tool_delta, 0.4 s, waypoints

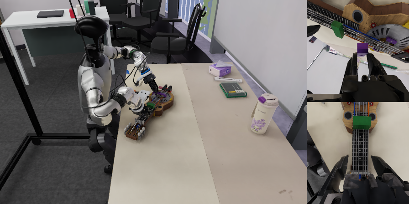R -52 698 854, 22 86 46, 90 0 -44, 57. L 16 657 1002, 49 75 -44, 25 36 90, 22. Camera 768, 0 59 81, 100 0 0

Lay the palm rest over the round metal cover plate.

R499500500499500499501 L503516498490492524484
